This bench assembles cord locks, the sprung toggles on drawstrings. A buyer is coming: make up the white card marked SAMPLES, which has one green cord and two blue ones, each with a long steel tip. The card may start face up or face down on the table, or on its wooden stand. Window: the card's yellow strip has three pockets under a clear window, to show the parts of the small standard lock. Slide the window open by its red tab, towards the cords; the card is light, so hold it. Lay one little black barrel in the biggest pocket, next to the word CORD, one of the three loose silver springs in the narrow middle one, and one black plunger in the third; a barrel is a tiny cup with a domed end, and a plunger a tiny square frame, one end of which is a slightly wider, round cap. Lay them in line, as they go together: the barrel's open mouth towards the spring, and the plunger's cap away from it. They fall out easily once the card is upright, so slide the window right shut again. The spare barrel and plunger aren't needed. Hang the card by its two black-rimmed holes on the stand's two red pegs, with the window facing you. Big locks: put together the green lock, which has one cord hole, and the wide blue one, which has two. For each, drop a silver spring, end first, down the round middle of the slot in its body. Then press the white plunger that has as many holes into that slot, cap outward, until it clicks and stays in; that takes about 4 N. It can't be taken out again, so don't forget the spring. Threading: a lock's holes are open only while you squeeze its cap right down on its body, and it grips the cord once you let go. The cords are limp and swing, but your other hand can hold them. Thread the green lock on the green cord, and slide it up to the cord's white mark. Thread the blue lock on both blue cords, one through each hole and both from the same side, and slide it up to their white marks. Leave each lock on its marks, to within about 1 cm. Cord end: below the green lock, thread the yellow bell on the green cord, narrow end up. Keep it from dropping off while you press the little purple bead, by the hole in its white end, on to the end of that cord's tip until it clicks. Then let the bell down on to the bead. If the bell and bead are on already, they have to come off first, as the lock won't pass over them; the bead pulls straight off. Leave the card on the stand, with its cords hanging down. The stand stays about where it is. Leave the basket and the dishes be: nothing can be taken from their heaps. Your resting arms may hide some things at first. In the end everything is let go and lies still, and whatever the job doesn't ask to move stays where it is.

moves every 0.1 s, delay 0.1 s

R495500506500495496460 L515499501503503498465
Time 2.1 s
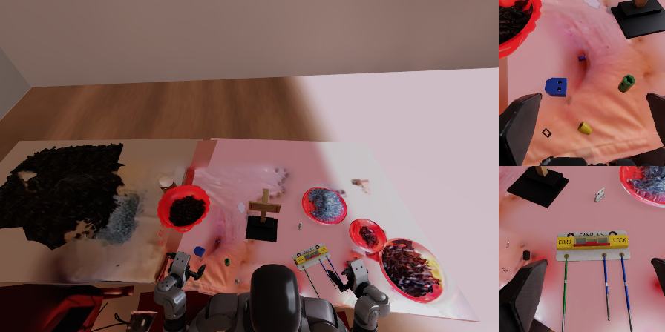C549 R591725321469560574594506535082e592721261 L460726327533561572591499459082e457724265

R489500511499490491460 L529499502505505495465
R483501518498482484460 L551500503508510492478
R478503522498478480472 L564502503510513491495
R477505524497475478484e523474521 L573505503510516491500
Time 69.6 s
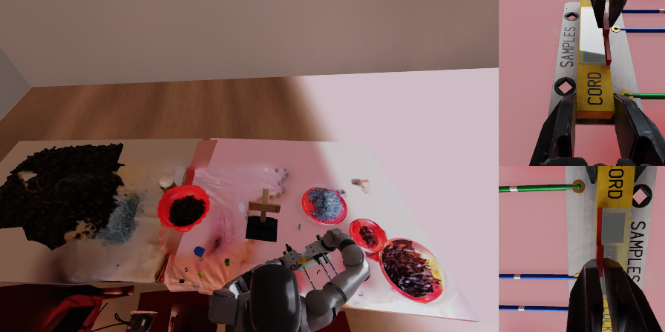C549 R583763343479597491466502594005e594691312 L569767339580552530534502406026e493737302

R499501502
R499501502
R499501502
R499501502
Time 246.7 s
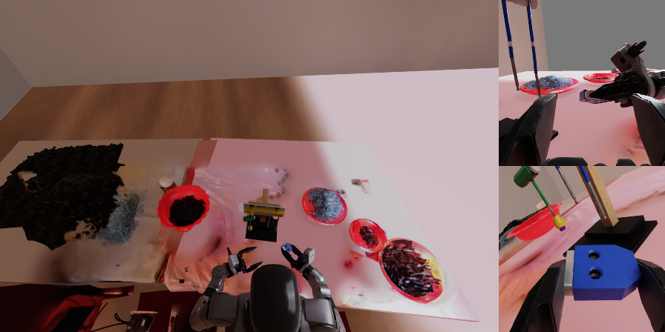C549 R548755353433507574570538560049e580733278 L521739337591476534537509407057e468736283

R488513536510485470490
R483511539509484470490
R480508536506487477490
R480507530503492484490
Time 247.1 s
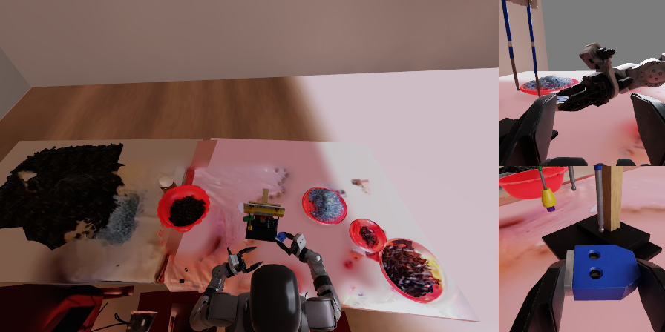C549 R541758367424522561564507577049e579731294 L521739336591476534537509407057e468736283

R484505520500497492490
R490501515500500496490
R498499510
R501497508
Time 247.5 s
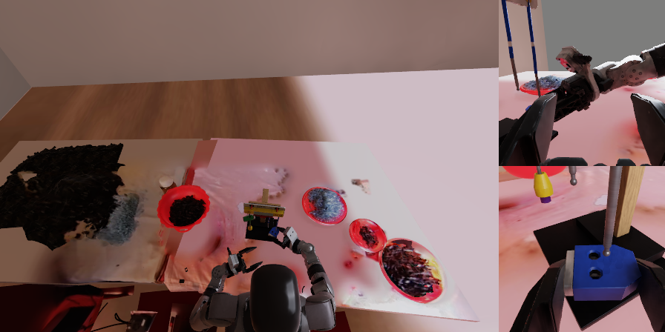C549 R535760370423528558561504579049e576729302 L521739336591476534537509407057e468736283

R503495507
R502494507
R502494507
R502494507
R502494507
R502494507
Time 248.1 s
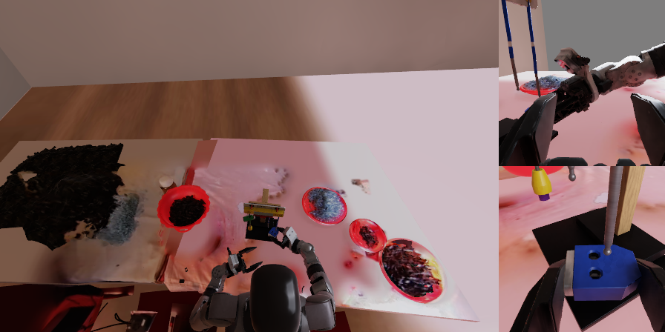C549 R536760370424529558561504579049e576729302 L521739336591476534537509407057e468736283

R502493507
R502493507
R503495505
R503495505
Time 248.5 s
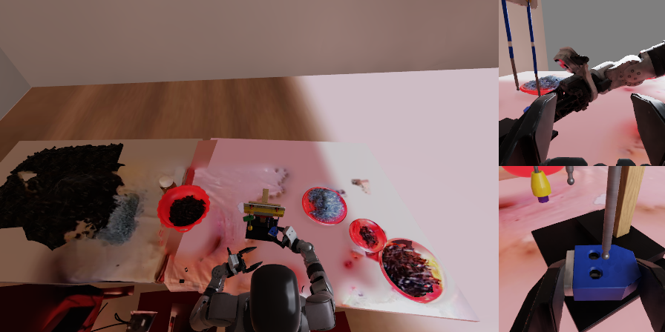C549 R535760371424528558561503579049e575729303 L521739336591476534537509407057e468736283

R503495505
R503495505
R503495505
R503495505
R502496504
R502497503
R502497503
R502497503
R502497503
R502497503
R502497503
R502497503
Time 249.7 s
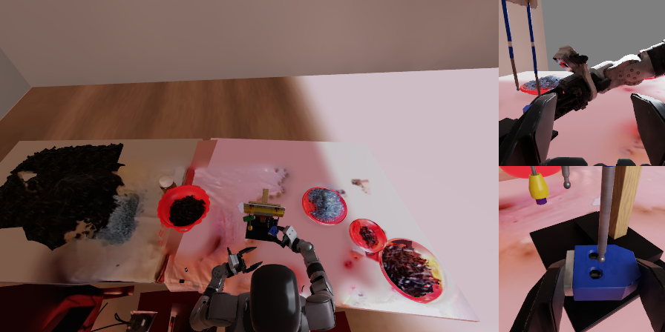C549 R536759372424528559562503579049e575729303 L521739336591476534537509407057e468736283

R501498502
hold
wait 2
R502498500
R502496500
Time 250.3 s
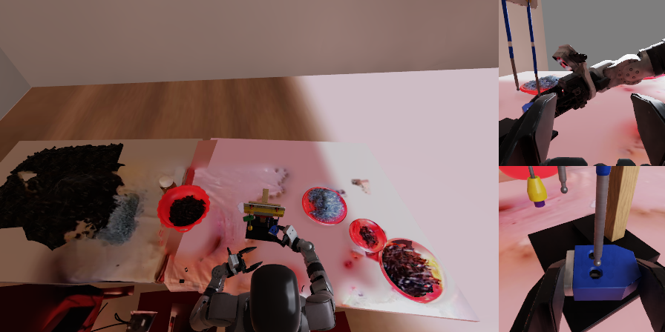C549 R536759372424528559562502578049e576729303 L521739336591476534537509407057e468736283

R502494499
R502496498
R501498498
hold
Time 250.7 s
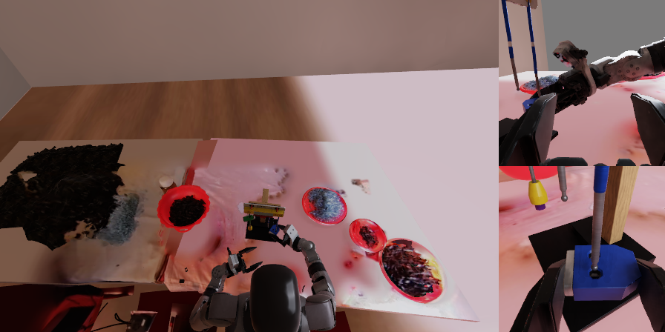C549 R536757372424528559561501579049e577729302 L521739336591476534537509407057e468736283

hold
hold
hold
hold
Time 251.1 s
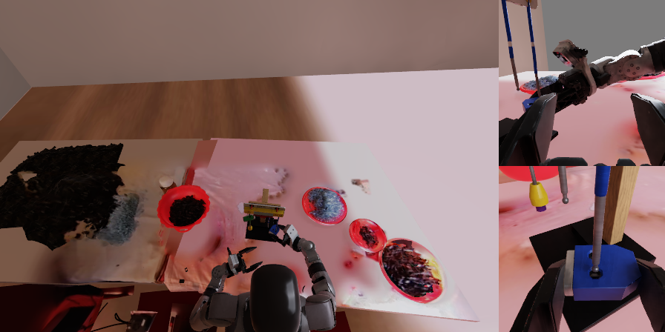C549 R536757372424528559562502579049e577729302 L521739336591476534537509407057e468736283

hold
hold
R500498500
R500497500
